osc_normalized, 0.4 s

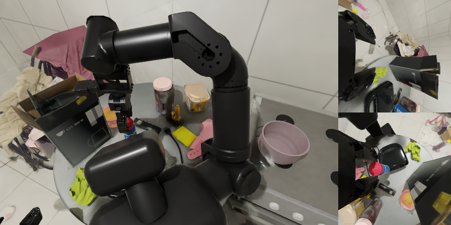R 359 -56 263, 1 0 -100, 86 -50 0, 49. L 270 353 178, 80 -17 -57, -22 -97 -3, 82. Camera -111 20 808, 60 -33 -73, -50 -87 -1

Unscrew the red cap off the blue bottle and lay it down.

[-0.003, -0.001, -0.003, 0.002, 0.000, 0.000, 0.83, 0.000, 0.000, 0.000, 0.000, 0.000, 0.000, -1.00]
